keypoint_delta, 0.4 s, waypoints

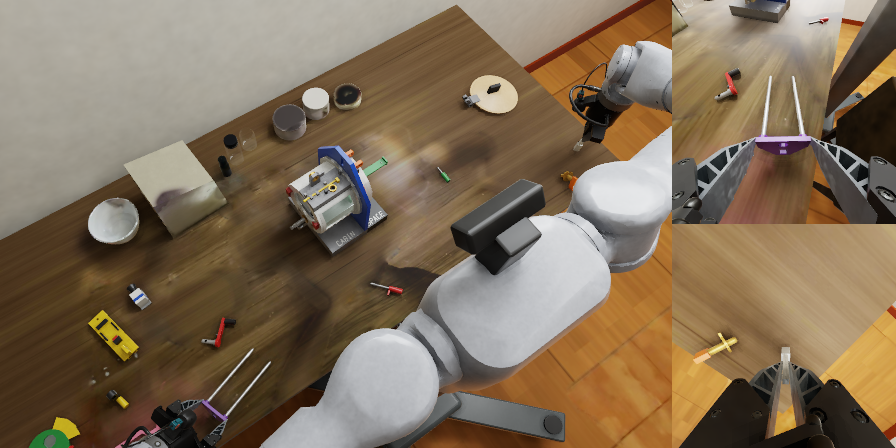R 629 1074 731, 1 100 -1, 33 1 95, 5. L -250 1080 74, 38 77 51, 81 -2 -59, 62. Camera 1134, 0 91 42, 100 0 0

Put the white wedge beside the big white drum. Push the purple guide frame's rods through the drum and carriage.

R409474453422486505414489497 L499474627491480528563475489
